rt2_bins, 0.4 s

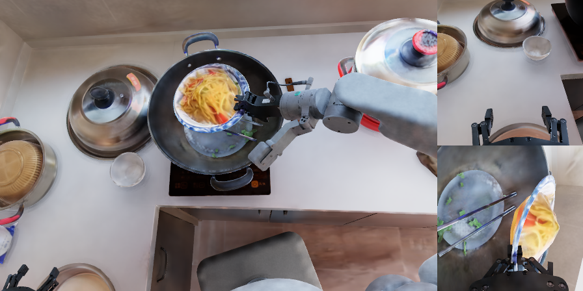R 462 -121 234, 53 61 -59, 39 45 81, 4. L 259 425 208, 76 -31 -57, -37 -93 1, 70. Camera 146 -56 874, 36 1 -93, -31 -94 -13

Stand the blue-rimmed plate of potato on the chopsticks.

0 130 128 110 123 131 134 255 128 128 128 128 128 128 0
